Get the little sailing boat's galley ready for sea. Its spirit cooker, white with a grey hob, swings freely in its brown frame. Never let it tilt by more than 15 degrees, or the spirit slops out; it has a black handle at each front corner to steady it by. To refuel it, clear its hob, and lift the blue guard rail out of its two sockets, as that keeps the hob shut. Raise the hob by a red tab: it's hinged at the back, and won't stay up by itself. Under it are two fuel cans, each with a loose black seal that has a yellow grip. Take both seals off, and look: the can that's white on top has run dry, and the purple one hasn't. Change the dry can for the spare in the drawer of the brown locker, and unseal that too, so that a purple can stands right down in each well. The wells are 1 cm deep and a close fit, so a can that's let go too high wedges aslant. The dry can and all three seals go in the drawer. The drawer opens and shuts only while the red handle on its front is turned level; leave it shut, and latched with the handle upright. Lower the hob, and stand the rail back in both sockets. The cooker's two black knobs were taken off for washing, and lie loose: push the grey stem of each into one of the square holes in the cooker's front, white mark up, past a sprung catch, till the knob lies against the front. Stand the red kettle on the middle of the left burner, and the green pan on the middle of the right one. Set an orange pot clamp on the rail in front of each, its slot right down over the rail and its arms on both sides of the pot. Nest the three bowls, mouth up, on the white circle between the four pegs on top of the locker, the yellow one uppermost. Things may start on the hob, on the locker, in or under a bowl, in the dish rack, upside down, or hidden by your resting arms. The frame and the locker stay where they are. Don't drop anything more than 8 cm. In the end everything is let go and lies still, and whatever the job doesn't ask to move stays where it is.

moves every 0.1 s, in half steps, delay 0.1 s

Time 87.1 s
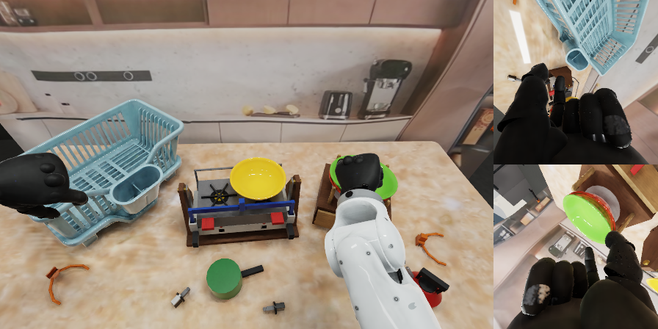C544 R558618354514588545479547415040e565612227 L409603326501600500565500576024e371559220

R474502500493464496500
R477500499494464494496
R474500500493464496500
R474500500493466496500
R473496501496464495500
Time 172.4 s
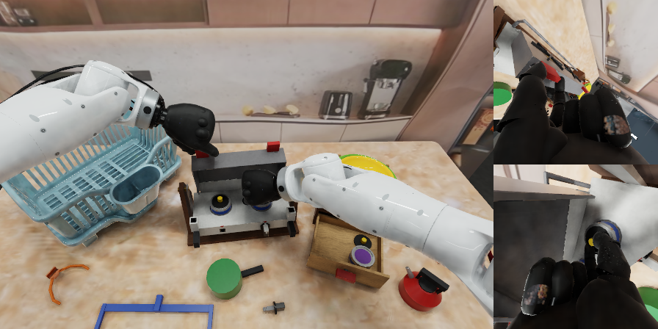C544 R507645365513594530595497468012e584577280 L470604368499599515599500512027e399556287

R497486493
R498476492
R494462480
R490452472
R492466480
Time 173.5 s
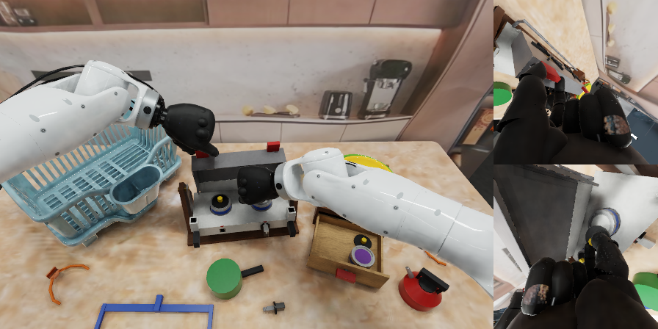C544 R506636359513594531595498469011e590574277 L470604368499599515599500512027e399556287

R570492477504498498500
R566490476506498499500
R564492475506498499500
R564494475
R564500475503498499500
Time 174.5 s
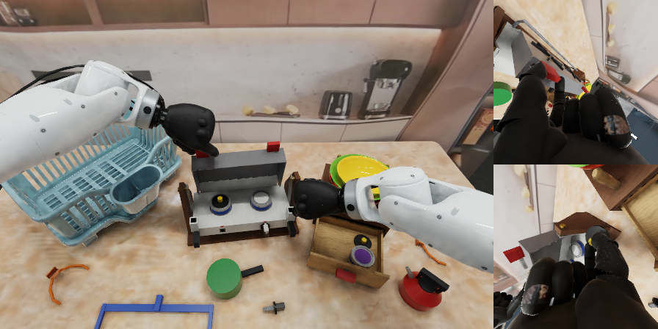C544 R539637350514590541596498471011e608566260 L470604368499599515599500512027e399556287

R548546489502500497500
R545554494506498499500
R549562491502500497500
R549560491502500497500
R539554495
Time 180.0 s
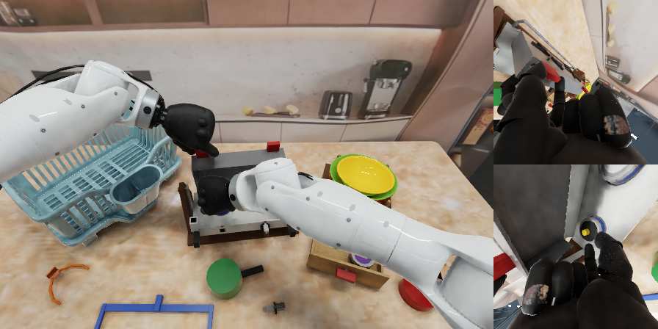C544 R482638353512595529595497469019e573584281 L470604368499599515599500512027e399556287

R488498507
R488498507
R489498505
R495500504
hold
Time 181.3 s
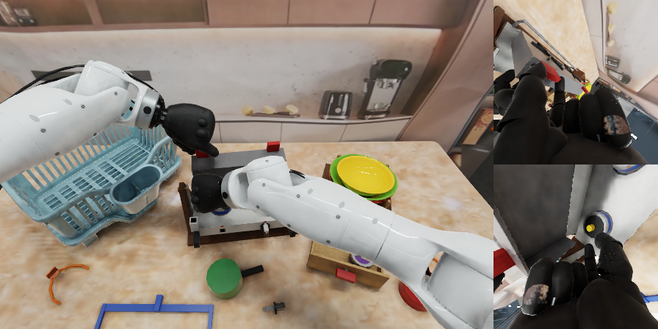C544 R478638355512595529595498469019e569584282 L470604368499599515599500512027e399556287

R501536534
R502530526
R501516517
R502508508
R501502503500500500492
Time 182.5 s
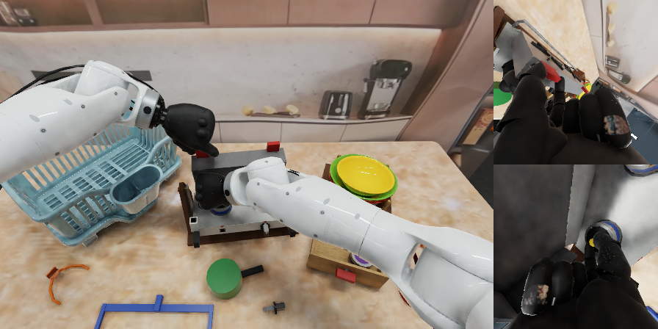C544 R479645361512595529595498468012e566583284 L470604368499599515599500512027e399556287

R497490493
R499478490
R500464474
R501458465
R499474476
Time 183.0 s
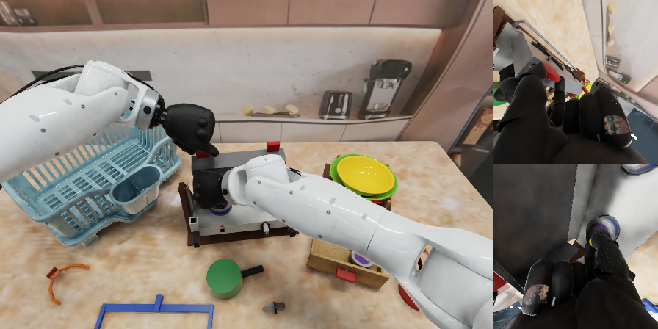C544 R478638357513595529595497468011e568583283 L470604368499599515599500512027e399556287

R499492490
R506500499
R504502501
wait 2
R529500488499512502500
R557500475498522503500
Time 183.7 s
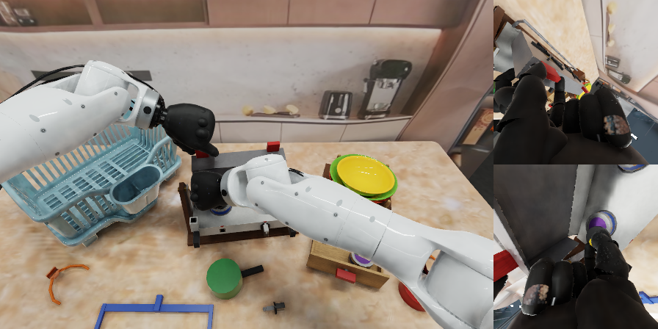C544 R480637355513595529594498465011e572584280 L470604368499599515599500512027e399556287

R563502470497524505500
R559500469498522506500
R560498470498524506500
R560500470497524505500
R559498469498524503500
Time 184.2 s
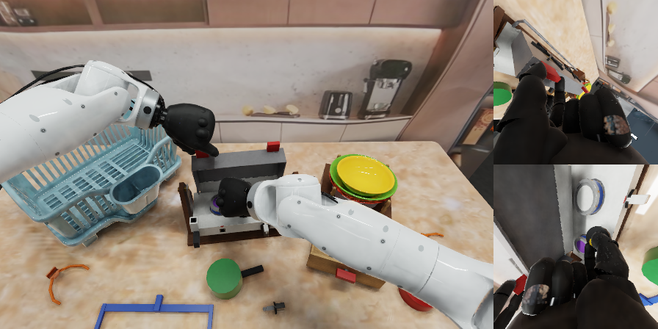C544 R497638348515596523583501445011e584588270 L470604368499599515599500512027e399556287

R560500470499524504500
R558500471498522506500
R562502471497524505500
R564502475498526503500
R559504476498524503500
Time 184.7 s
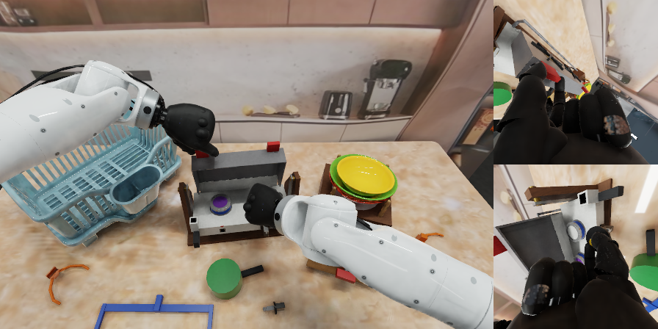C544 R514638341516597518568502427011e594588259 L470604368499599515599500512027e399556287

R558510481497524505500
R564514487497526505500
R559514491498524503500e517500463
R557516497498524503500e512504467
R562520500498526503500
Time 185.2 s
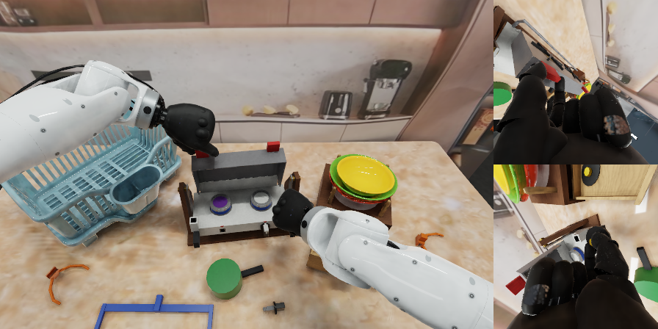C544 R529641338516598512550503414011e600587250 L470604368499599515599500512027e399556287

R558520502498524503500
R560526504498524503500
R565528507498528503500
R562526507498526503500
R561524506498524503500
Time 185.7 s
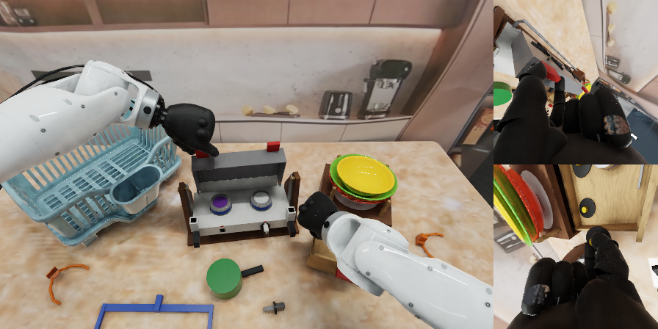C544 R544647340514599507529503404011e603586245 L470604368499599515599500512027e399556287

R567528508498526503500
R561526509496524502500
R558526507496524502500
R555524507499524502500
R550524504499520502500
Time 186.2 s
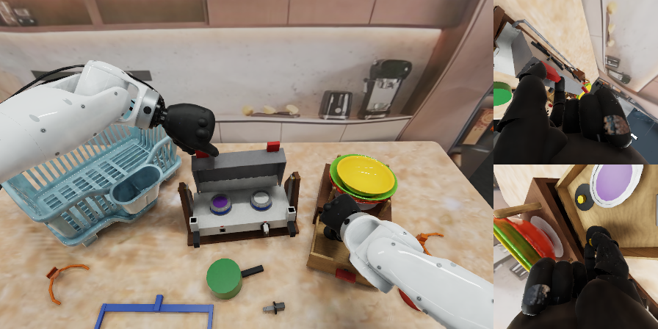C544 R559653342513599502507501400011e603586243 L470604368499599515599500512027e399556287

R531516504499514502500
R517520504499508502500
R506524502
R506526499499504502500
R503522499
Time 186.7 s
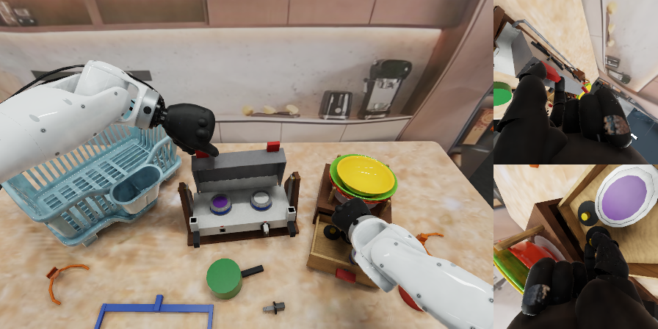C544 R565658342512599500500501400011e602588243 L470604368499599515599500512027e399556287

R503520499
R501512498
R498512499
R497516501
R498518499
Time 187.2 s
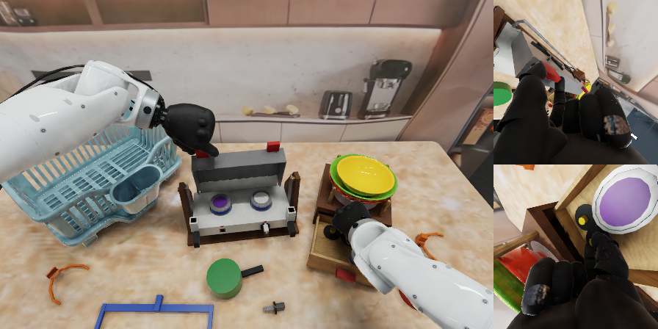C544 R565661343512599500499500400011e602589243 L470604368499599515599500512027e399556287

R498512499
R497508498500500500516
R497506498500500500516
R497504498500500500506
R497502498
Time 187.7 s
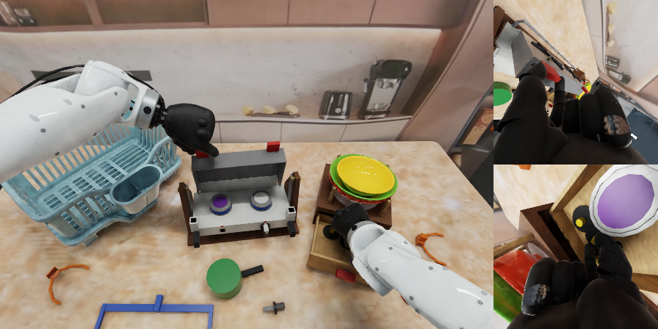C544 R565662343512599500499501400019e601589243 L470604368499599515599500512027e399556287

R497504498
hold
hold
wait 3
R481468500
R461436501
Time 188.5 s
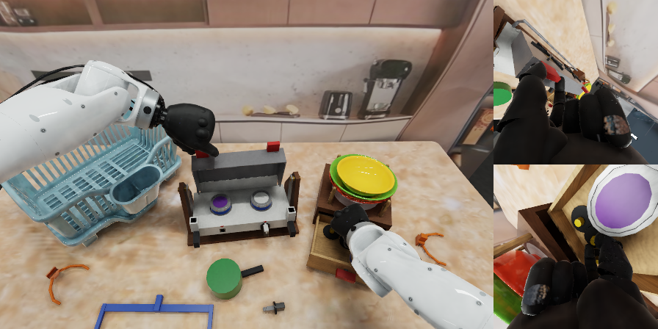C544 R564662341512599499498499400019e601589243 L470604368499599515599500512027e399556287

R447424508507490497507
R446430513509482494507
R445446507508474491512
R441452509510468488509
R441456506512468486513
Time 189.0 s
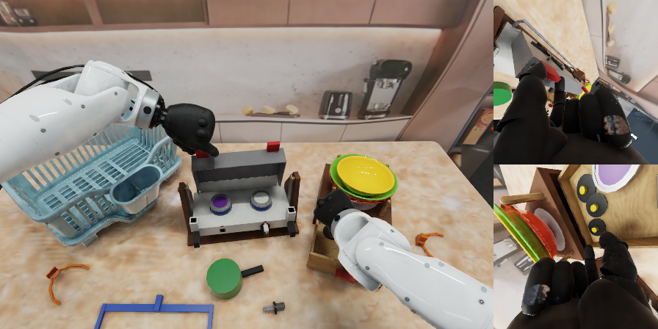C544 R550646343518598508516505401031e601588246 L470604368499599515599500512027e399556287

R440454508510468488510
R438454507510466488513
R437454509512466489509
R440460508510468488512
R442464512510468488510
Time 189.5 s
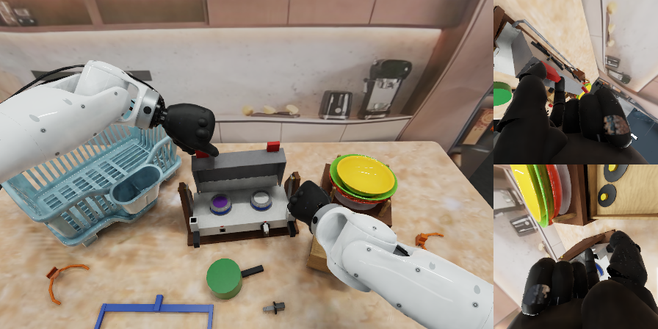C544 R535636345525594524545510411053e600586251 L470604368499599515599500512027e399556287

R444470516510468488511
R449476519509468487507
R456486524505468484500
R461492527505468484500
R465500532504468486500
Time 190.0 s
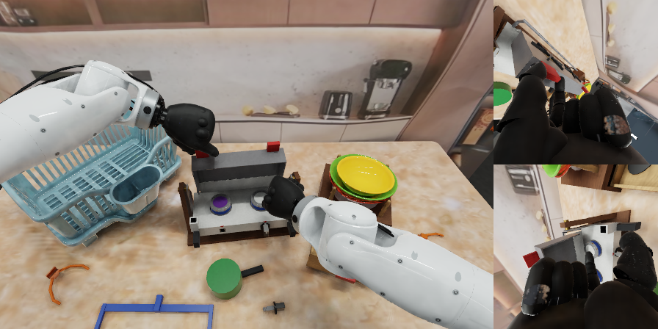C544 R522632350527588538571508430062e597585258 L470604368499599515599500512027e399556287

R467506536503468485500
R470508538504470483500
R469510540504470483500
R484506525501482491500
R488504521501486491500
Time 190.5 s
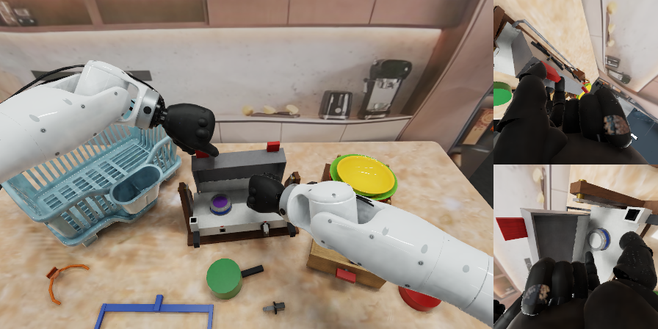C544 R513634357526584547587500451062e593583267 L470604368499599515599500512027e399556287

R483508522500482488500
R482506524502482489500
R492502516502490494500
R496502514501492496500
R491502513501490496500
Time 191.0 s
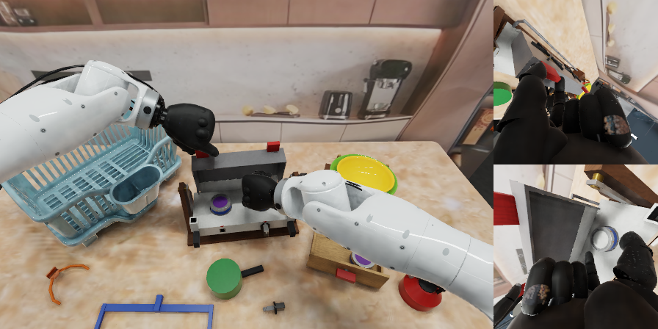C544 R510636361525582551593494463062e590581272 L470604368499599515599500512027e399556287

R490502515502490494500
R491502513502490494500
R492502512501492496500
R494502513501492496500
R495500511501492496500
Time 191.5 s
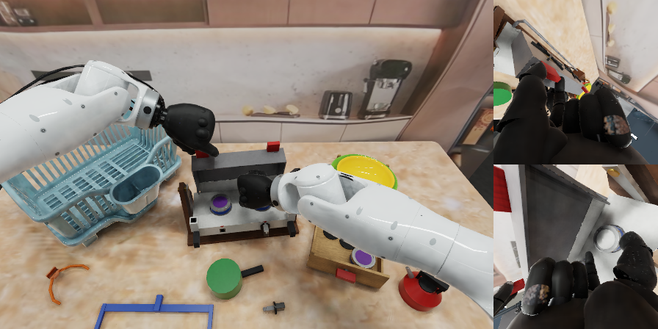C544 R507637364524581554595491471062e587580275 L470604368499599515599500512027e399556287

R500498507
R501498503
R499498502
hold
hold
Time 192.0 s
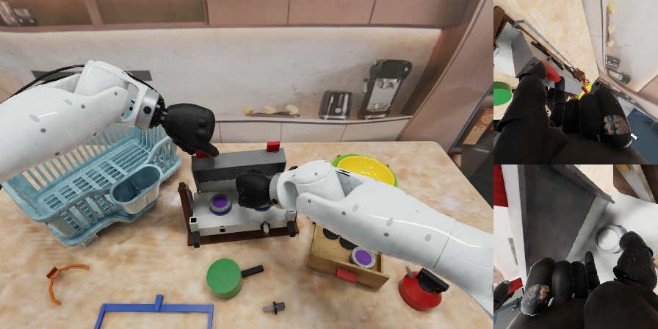C544 R507637365524581554596490473062e586580276 L470604368499599515599500512027e399556287

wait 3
R503518507
R505534511501502498500
R503530507
R501528503
R502526504
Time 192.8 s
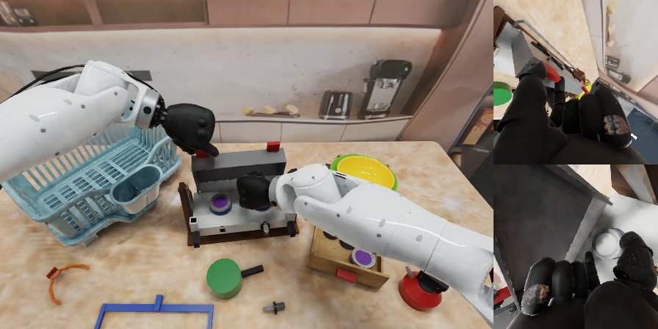C544 R507642367525580555595489472062e585580277 L470604368499599515599500512027e399556287

R503520502
R501512498
R498508499
R498508499500500500483
R499506497500500500483
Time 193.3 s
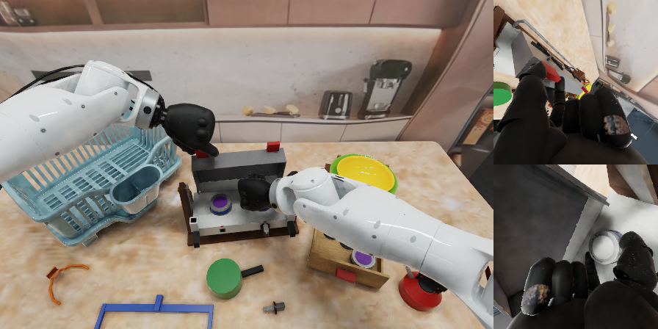C544 R508645368526580555595489472056e584581277 L470604368499599515599500512027e399556287

R499504497499498502494
hold
hold
hold
R499500497498508499500
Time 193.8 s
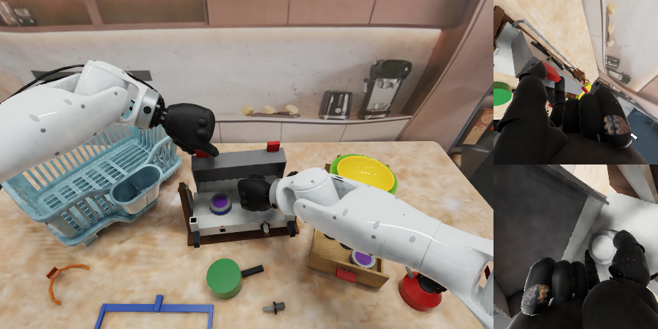C544 R508645368525580555596489472053e583582277 L470604368499599515599500512027e399556287

R500500500498516499500
R500498500499518497500
R501494498500518500500
R501492498500518500500
R500490500500520500500
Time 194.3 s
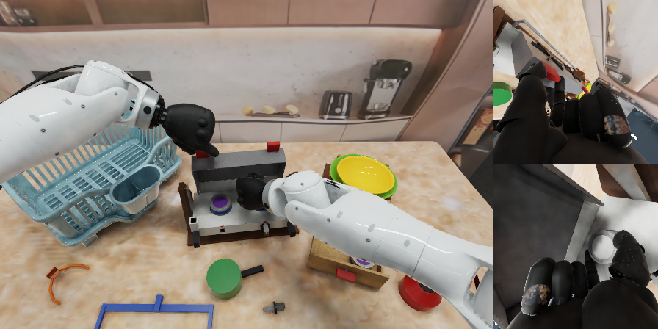C544 R508644367534580550590488458053e581584276 L470605368499599515599500512027e399556287

R499488502500512500500
R499488502
R501486503
R498484503
R499488504
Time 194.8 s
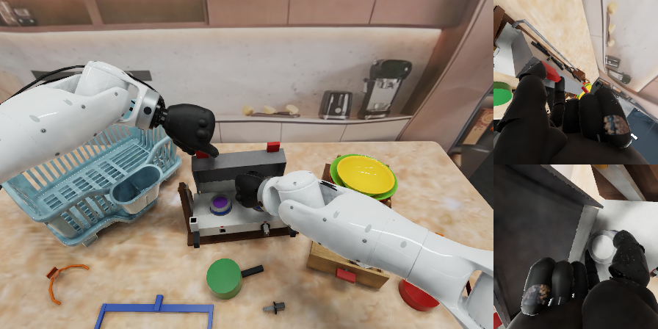C544 R508643367537580547587487453053e580585276 L470605368499599515599500512027e399556287

R501492503
R502492504
R502492504
R502494504
R502494504
R502496504
R501496503
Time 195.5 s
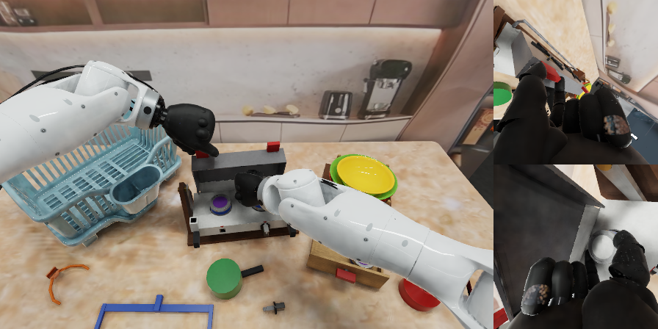C544 R508642367537580548588488453053e581585276 L470604368499599515599500512027e399556287

hold
hold
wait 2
R494486480501504498500
R488472461501510498500
R500462450501522503500
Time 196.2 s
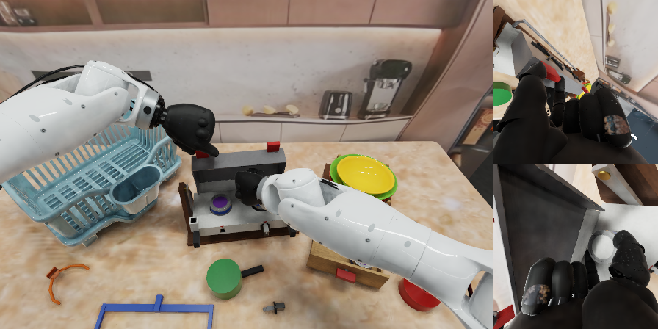C544 R508638364540579547585487449053e581586274 L470604368499599515599500512027e399556287

R522458452501532503500
R532458454500536500500
R531456453502536501500
R528456454502534501500
R525456454501534503500
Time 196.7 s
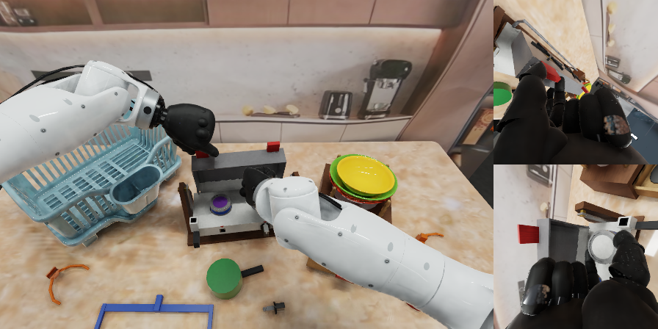C544 R517627353554578532563487424053e582591269 L470604368499599515599500512027e399556287

R526458457501536503500
R529460457502536501500
R528474461502536501500
R530484465501536503500
R533500469501536503500
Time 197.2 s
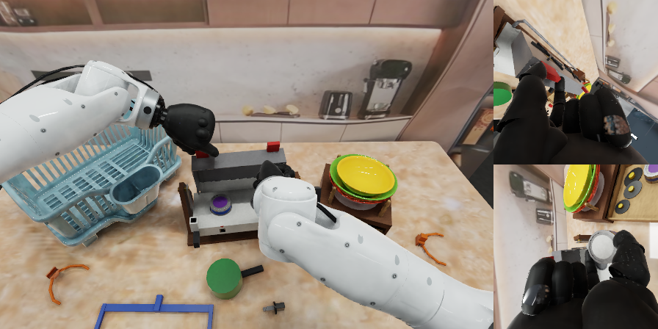C544 R527618343562578512533488406053e577596266 L470604368499599515599500512027e399556287

R535512475502536501500e469530477
R536530478500536500500e467532474
R539546480497538501500
R542556484497538501500
R541560489500536500500
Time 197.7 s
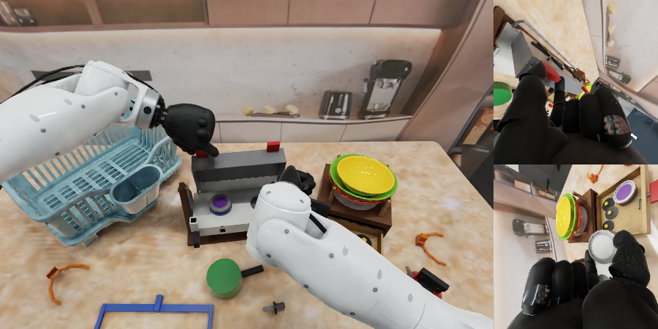C544 R538625338562578492500490400053e571601261 L470604368499599515599500512027e399556287

R524542492498522499500e470524473
R525542490498522499500e463528469
R532556488499532502500
R527546489497524501500
R527542492497522501500
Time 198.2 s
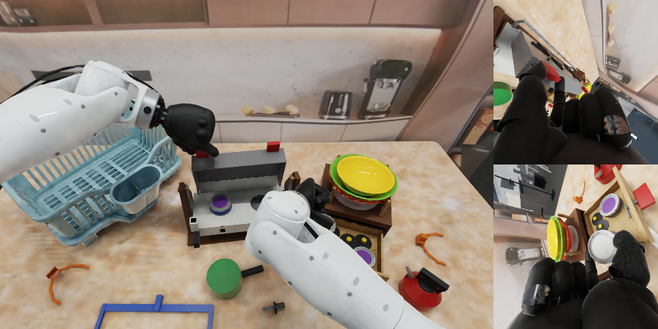C544 R546635337560577478476491403053e565606257 L470604368499599515599500512027e399556287

R534552491500532500500e457520479
R527540492498524499500e454522472
R516548487496518502500
R522548493499518502500
R520544492497516501500
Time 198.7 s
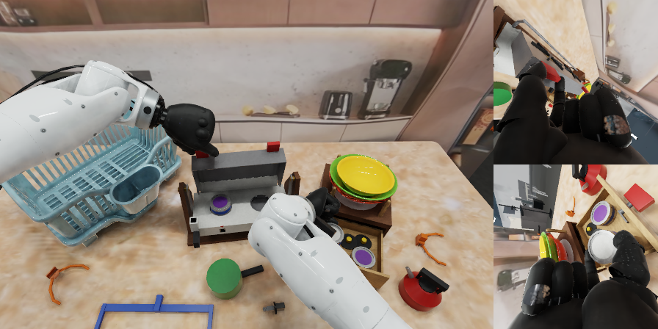C544 R553646336553578467457491410053e558608254 L470604368499599515599500512027e399556287

R509536494498508499500e463512480
R499532497e456514476
R495538489
R501528496499502502500
R499522497
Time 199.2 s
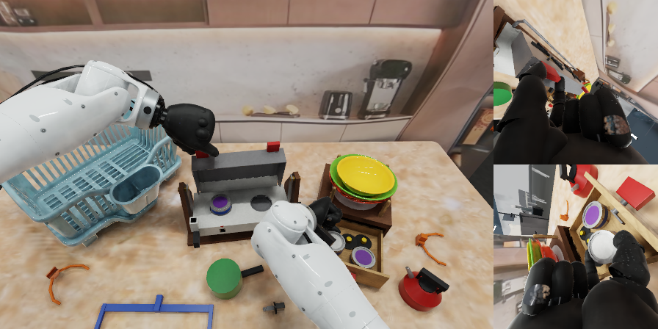C544 R555653335552578465453491412053e553610251 L470604368499599515599500512027e399556287

R497514498e471506486
R497514498e466506482
R493522493
R499522494
R498516496
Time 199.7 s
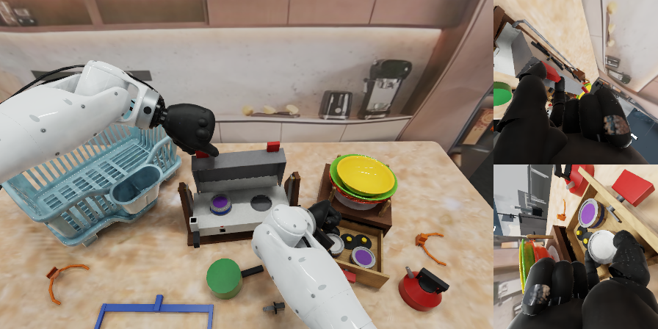C544 R555656335552578465453492412053e549611249 L470604368499599515599500512027e399556287

R498508496498500499517e483502493
R497504498500500500517e483502493
R493508496499500502507
R498506496
R497504498
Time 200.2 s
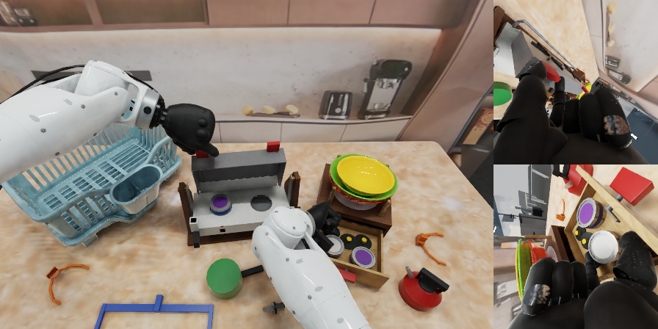C544 R555657335552577464453492412062e547611249 L470604368499599515599500512027e399556287

R497502498
R497502498
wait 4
R490470508
R481440514
R495428516504502498500
R516436508505502492500e483500493
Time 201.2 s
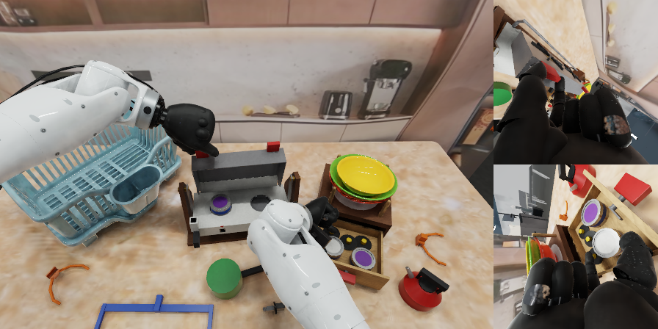C544 R552648336553577464453491412062e546611249 L470604368499599515599500512027e399556287

R546462492505504489500e492506476
R556488480503508495500
R559494479502508494500
R534494491
R525504490499506502496e480504482
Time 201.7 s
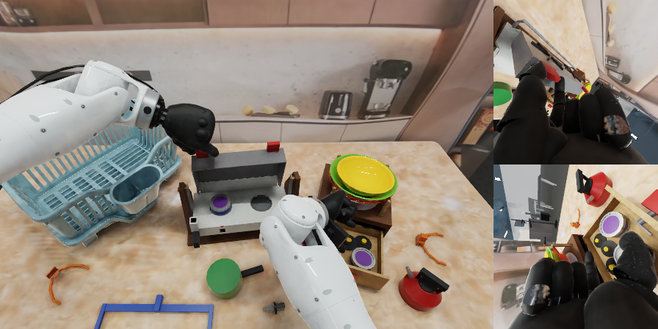C544 R562643333557574464449497414062e546612245 L470604368499599515599500512027e399556287

R528508487499508504500e473504480
R527512482498510506500
R523508487498506503500
R518506490498504503500
R517504492501504503500e481500492
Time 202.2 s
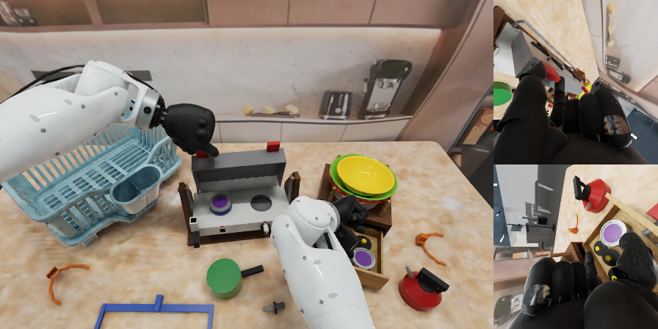C544 R567646331552575460445493417062e543612243 L470604368499599515599500512027e399556287

R519502493501506503500e477500492
R514506490497506505500
R517504492
R512502496502504501500
R508500498e489498498
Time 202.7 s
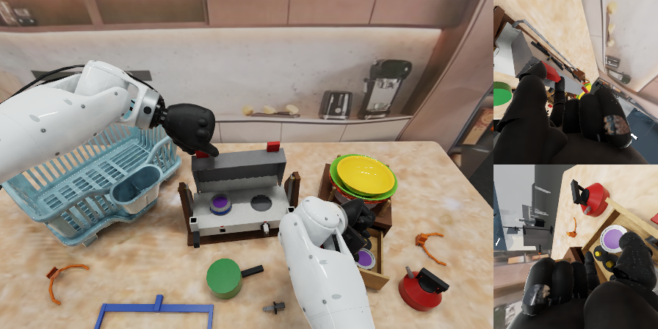C544 R570647329549576458443492418062e541612241 L470604368499599515599500512027e399556287

R507498500e488498500
hold
hold
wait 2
R502516497498516499500
R502534494497530501500
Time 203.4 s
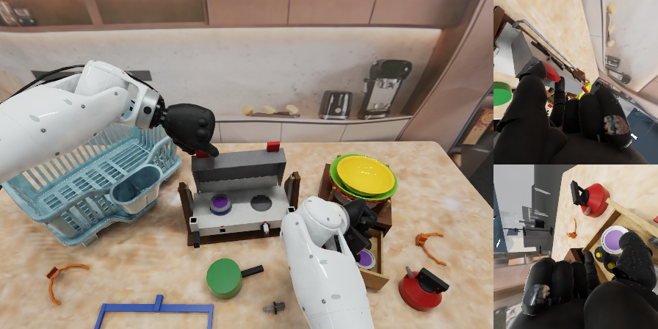C544 R571648328547576455438493422062e539612243 L470604368499599515599500512027e399556287

R497532498499528502500
R497522501500522500500
R499518502500518500500
R499516502500518500500
R501514498500516500500
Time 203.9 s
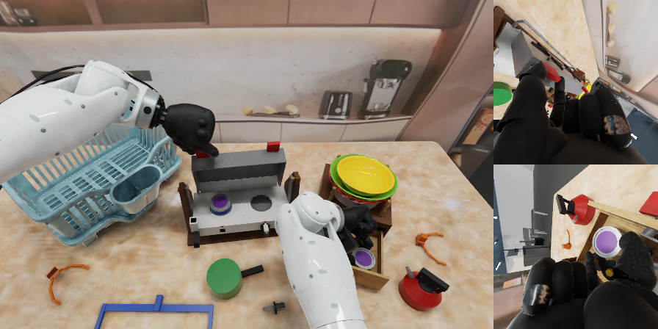C544 R571654327537576446423492436062e536609250 L470604368499599515599500512027e399556287

R502512497499512502500
R504512493
R503510492
R501506496500500500487
R501504498500500500487
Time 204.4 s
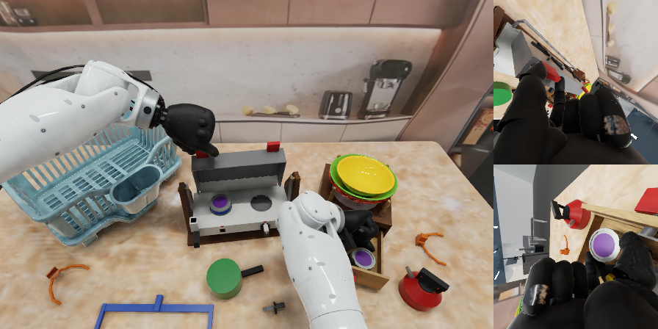C544 R572657326533576444420491441053e536608252 L470604368499599515599500512027e399556287

hold
hold
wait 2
R503496502500492500500
R505490503500484500500
R507480500501474498500e502514456
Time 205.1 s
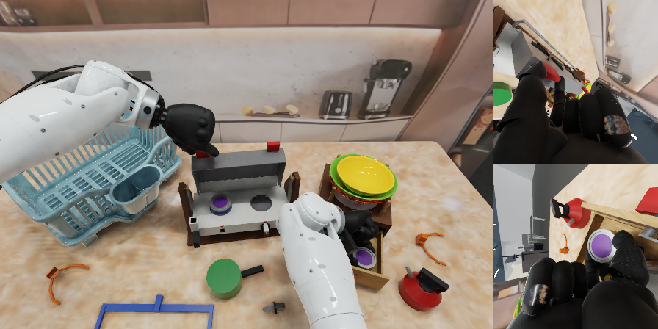C544 R572656327536576446423491436052e537609249 L470604368499599515599500512027e399556287

R506474502501468498500
R501470498500466500500
R500464500501466498500
R499462502503466499500
R496462502502464501500
